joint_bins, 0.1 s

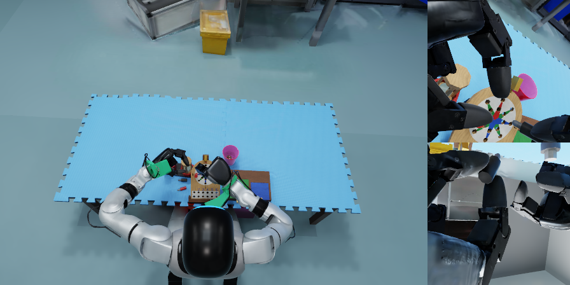R joints -28 -39 51 -19 -51 9 -18, 293 26 195, 52 45 -72, 21 75 62, 11, tips 8 78 123, 4 98 117, -42 46 51. L joints -47 67 -73 12 -51 -23 -2, 311 91 194, -26 -86 -43, -88 40 -26, 18, tips -4 -76 127, -5 -101 122, -46 -48 60. Camera -132 -2 1105, 52 -1 -85, 1 -100 2

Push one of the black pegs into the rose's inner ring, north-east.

128 129 133 127 116 137 137 0 128 128 128 128 128 128 128 128 128 130 133 123 116 135 141 144 64 128 128 128 128 128 128 128 128 128
